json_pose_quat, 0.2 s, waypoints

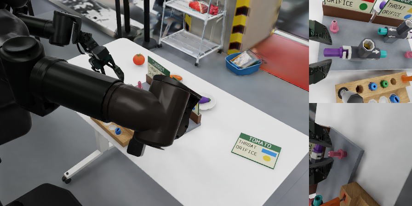R 414 -215 82, 59 24 -77, -38 93 0, 31. L 456 94 85, 29 -42 -86, -93 8 -36, 35. Camera -183 -805 890, 53 56 -64, 73 -69 1
{"right": {"position": [0.414, -0.215, 0.082], "rotation": [0.334, -0.182, 0.923, 0.066], "gripper": 0.031}, "left": {"position": [0.456, 0.094, 0.085], "rotation": [0.025, 0.626, -0.733, 0.264], "gripper": 0.035}}

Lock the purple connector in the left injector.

{"right": {"gripper": 0.032}, "left": {"position": [0.457, 0.090, 0.078], "rotation": [0.027, 0.626, -0.734, 0.264], "gripper": 0.036}}
